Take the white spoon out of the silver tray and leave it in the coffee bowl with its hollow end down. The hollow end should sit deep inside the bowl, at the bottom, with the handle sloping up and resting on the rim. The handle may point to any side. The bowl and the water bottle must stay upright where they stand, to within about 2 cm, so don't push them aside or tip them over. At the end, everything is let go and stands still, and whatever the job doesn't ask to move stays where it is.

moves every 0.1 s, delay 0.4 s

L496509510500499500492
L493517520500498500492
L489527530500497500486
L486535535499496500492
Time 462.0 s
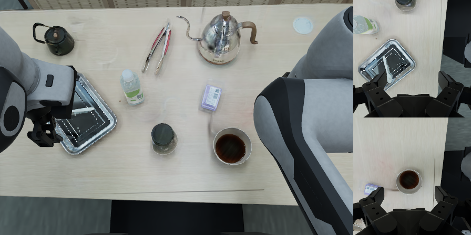C570 R561651303501600499501499400085e562565186 L437648302502600501500501400085e438566183

L485538536498496501495
L484540537497495501492
L484540537497495501491
L484540538498495501494
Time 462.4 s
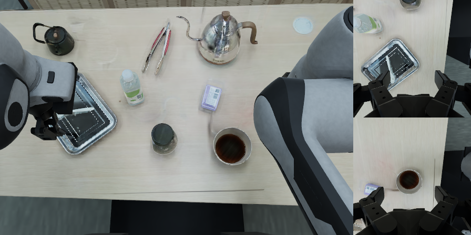C570 R561651303501600499501499400085e562565186 L436653307502600503502503400068e438563189

L487529529498496501500
L488531527498496502492
L488533527499495502492
L487538530499494502495
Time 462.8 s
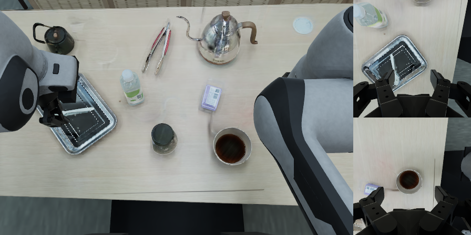C570 R561651303501600499501499400085e562565186 L432664317502600502505502400060e437559203

L489531523499496502500
L489535522499496502492
L489538522499495502492
L488543524499495502495
